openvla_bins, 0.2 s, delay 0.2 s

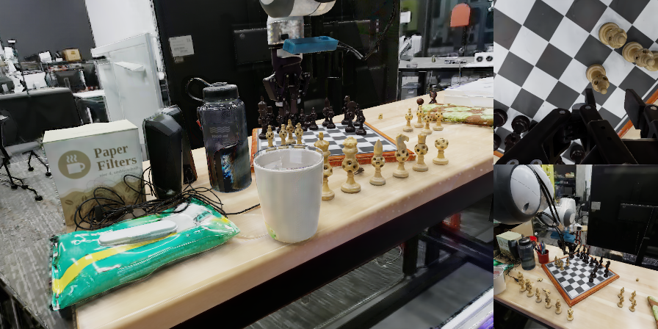R 111 -144 853, 8 94 33, -85 24 -47, 36. Camera 266, -9 -94 -33

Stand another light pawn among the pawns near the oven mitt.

128 128 128 128 128 128 101
